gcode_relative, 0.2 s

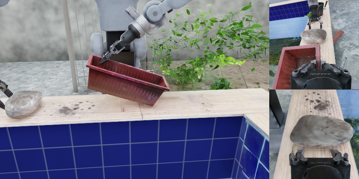R 325 -439 25, 0 57 -82, 100 -1 0, 77. L 263 -74 175, 18 -77 -62, -98 -10 -17, 14. Camera 1175 -8 420, -92 7 -38, 8 100 -1

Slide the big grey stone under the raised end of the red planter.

T1 G91 G1 X0.0 Y0.0 Z0.0 A0.0 B0.0 C0.0 S76.6
T2 G91 G1 X-0.1 Y-0.2 Z0.1 A0.0 B0.0 C0.0 S0.0
